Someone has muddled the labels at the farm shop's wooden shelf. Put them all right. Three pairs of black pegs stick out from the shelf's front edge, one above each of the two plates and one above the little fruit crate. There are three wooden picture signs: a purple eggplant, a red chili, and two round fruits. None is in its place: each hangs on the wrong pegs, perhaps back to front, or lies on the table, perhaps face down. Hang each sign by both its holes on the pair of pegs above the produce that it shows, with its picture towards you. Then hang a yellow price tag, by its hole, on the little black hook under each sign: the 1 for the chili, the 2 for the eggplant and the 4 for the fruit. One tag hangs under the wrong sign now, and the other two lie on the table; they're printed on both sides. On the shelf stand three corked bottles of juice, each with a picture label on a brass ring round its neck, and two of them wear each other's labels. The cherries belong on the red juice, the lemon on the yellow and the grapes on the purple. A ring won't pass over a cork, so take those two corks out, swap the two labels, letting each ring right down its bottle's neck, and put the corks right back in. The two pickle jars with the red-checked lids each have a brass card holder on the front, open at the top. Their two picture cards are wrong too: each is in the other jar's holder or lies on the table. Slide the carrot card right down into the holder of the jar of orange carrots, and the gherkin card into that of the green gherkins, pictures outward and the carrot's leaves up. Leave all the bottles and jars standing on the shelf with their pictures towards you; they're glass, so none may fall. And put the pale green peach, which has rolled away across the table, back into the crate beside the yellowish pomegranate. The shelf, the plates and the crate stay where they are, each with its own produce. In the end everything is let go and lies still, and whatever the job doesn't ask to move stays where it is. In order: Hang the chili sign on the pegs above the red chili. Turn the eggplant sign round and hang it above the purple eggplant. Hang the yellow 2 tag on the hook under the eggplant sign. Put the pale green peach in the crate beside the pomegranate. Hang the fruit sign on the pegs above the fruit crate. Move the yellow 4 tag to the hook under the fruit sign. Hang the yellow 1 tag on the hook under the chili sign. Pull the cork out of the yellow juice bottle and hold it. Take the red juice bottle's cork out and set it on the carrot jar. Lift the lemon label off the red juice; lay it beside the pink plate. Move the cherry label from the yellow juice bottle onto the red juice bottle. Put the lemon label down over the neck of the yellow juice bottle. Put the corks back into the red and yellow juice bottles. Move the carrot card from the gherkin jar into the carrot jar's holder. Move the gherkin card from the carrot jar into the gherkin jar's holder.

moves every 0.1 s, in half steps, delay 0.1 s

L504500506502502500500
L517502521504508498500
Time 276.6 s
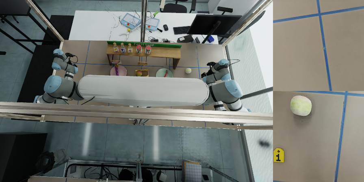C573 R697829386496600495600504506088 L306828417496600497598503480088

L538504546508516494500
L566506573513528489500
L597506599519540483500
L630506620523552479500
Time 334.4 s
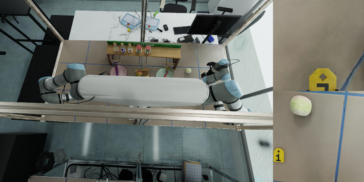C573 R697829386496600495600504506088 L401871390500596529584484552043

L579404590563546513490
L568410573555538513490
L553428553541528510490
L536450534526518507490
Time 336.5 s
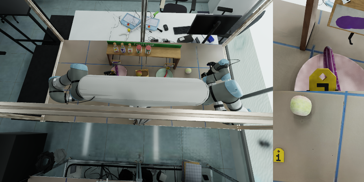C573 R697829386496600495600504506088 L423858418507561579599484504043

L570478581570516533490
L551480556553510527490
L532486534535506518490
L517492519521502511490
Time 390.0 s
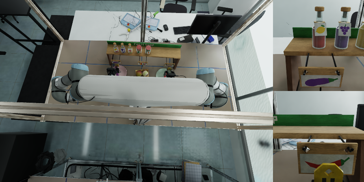C573 R598840421507525597600499493044 L431822423506539592600499494062

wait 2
R482508501
R436530505494498500490
R364556507488494501490
R282582509480490501490
R306570506482490501490
R252574502476488501490
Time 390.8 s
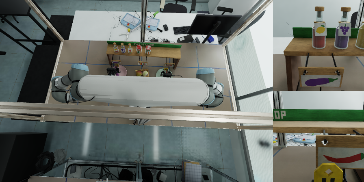C573 R581847422504530595600499496044 L431822423506539592600499494062

R208564499474486501490
R258548496478488501490
R225536492476486501490
R297520492482490501490
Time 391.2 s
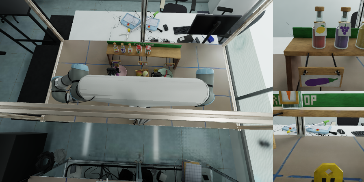C573 R551854422500539592600500501044 L431822423506539592600499494062

R277510489482488499490
R283498487482488499490
R311494485484490499490
R361494489488492501490
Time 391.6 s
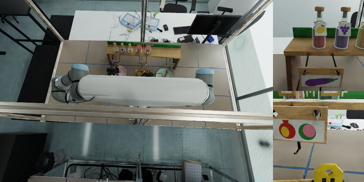C573 R525855421495546589600500505044 L431822423506539592600499494062

R411496490492496500490
R452498494
R474500495
R486502497
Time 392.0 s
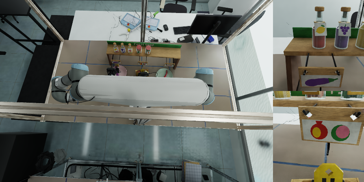C573 R515854420494548587600500507044 L431822423506539592600499494062

R492502496
R496502496
hold
hold
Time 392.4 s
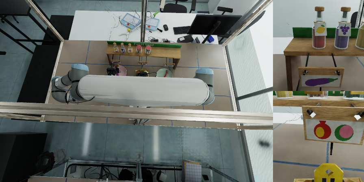C573 R514854420494549587600500507044 L431822423506539592600499494062

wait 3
R503498512
R505498522498502500490
R505498524
R506496532
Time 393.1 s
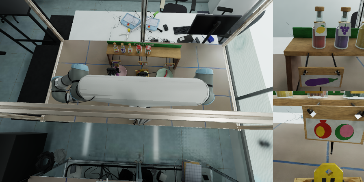C573 R514854421494549587600500507044 L431822423506539592600499494062

R506496532498502498490
R505496530
R503496528
R503496526498502498490
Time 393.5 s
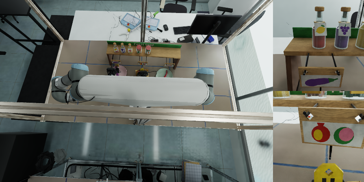C573 R515854424495550586600500506044 L431822423506539592600499494062

R503498524
R503498524
R503498520
R503498518
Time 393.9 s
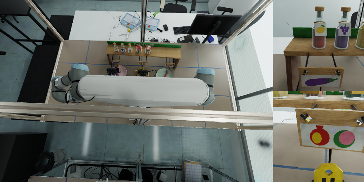C573 R515854427495551586600499506044 L431822423506539592600499494062

R501498516
R501498514
R501498514
R501498514
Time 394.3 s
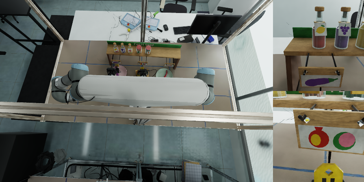C573 R515854428496551586600499505044 L431822423506539592600499494062

R501500514
R501500514
R501502514
R501502516
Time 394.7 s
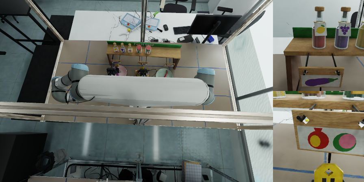C573 R515854429496551586600499505044 L431822423506539592600499494062

R501502516
R501502514
R501502512
R501502512
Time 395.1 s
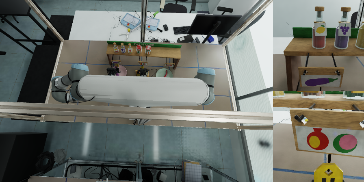C573 R516855430496551586600499505044 L431822423506539592600499494062

R501502512
R501502512
R500502510
R500502510
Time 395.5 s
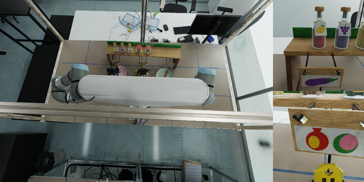C573 R516855431496551586600499505044 L431822423506539592600499494062

R500502510
R500502510
R500500510
R500500510
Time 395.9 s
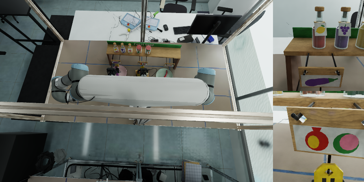C573 R516856432496551586600499505044 L431822423506539592600499494062

R500500510
R500500510
R500500510
R500500508
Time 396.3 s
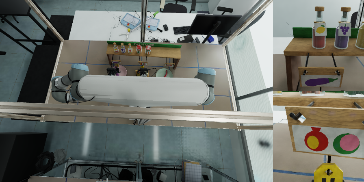C573 R516856433496551586600499505044 L431822423506539592600499494062

R500500506
R500498506
R500498504
R500498504
hold
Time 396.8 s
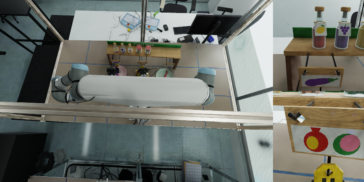C573 R516856433496551586600499505044 L431822423506539592600499494062

hold
hold
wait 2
R500500498498502500519
R500500498498502500519
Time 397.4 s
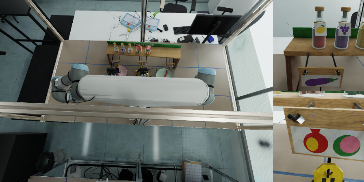C573 R516856434496551586600499505044 L431822423506539592600499494062

R500500498500502500519
R498498498500500500519
R498498500500500500518
hold
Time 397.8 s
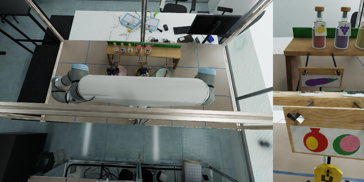C573 R516856434496551586600499505062 L431822423506539592600499494062

hold
hold
R506500496
R525502485494498498500
